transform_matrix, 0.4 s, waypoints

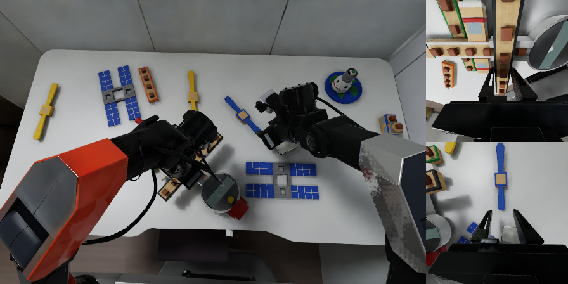R 438 -102 67, 37 34 -87, 69 -73 0, 42. L 294 110 73, 1 0 -100, -59 -80 0, 31. Camera 178 23 690, 32 2 -95, 8 -100 0
right matrix: 0.629 0.685 0.368 0.438 0.594 -0.728 0.341 -0.102 0.502 0.004 -0.865 0.067; gripper: 0.042
left matrix: 0.804 -0.594 0.014 0.294 -0.594 -0.804 -0.004 0.110 0.014 -0.005 -1.000 0.073; gripper: 0.031

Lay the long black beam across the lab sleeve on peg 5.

right matrix: 0.622 0.690 0.369 0.438 0.596 -0.723 0.348 -0.102 0.507 0.003 -0.862 0.068; gripper: 0.041
left matrix: 0.798 -0.602 0.008 0.292 -0.602 -0.798 0.000 0.108 0.006 -0.005 -1.000 0.077; gripper: 0.000
